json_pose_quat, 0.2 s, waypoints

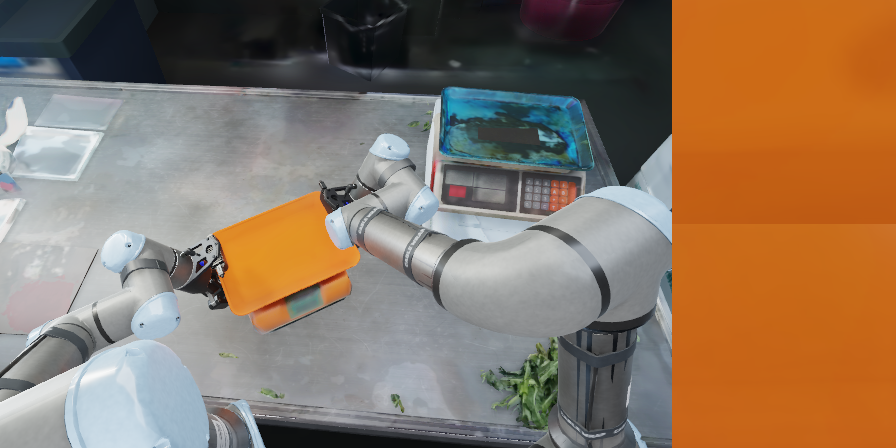R 540 11 78, -21 41 -89, 89 45 -1, 49. L 412 253 78, 19 -38 -91, -89 -46 0, 48. Camera 2 -32 956, 56 4 -83, 3 -100 -3
{"right": {"position": [0.540, 0.011, 0.078], "rotation": [0.204, -0.509, -0.827, -0.121], "gripper": 0.049}, "left": {"position": [0.412, 0.253, 0.078], "rotation": [0.114, 0.833, -0.509, 0.185], "gripper": 0.048}}

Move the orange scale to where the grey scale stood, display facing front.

{"right": {"position": [0.518, 0.029, 0.082], "rotation": [0.200, -0.551, -0.799, -0.134]}, "left": {"position": [0.419, 0.273, 0.079], "rotation": [0.130, 0.802, -0.554, 0.183], "gripper": 0.049}}
